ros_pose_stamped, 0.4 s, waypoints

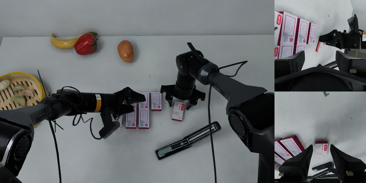R 336 -111 23, -17 3 -99, -19 -98 0, 52. L 304 40 98, 22 -80 -55, 17 -53 83, 65. Camera 3 2 830, 43 4 -90, 3 -100 -3
right_pose: {position: {x: 0.3362, y: -0.1108, z: 0.0230}, orientation: {x: -0.992, y: 0.097, z: 0.085, w: 0.006}}
right_gripper: {position: 0.0523}
left_pose: {position: {x: 0.3044, y: 0.0402, z: 0.0977}, orientation: {x: 0.872, y: 0.128, z: 0.058, w: 0.469}}
left_gripper: {position: 0.0653}

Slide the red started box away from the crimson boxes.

right_pose: {position: {x: 0.3402, y: -0.1107, z: 0.0170}, orientation: {x: -0.992, y: 0.099, z: 0.077, w: 0.010}}
right_gripper: {position: 0.0465}
left_pose: {position: {x: 0.3041, y: 0.0411, z: 0.0987}, orientation: {x: 0.872, y: 0.128, z: 0.059, w: 0.469}}
left_gripper: {position: 0.0656}
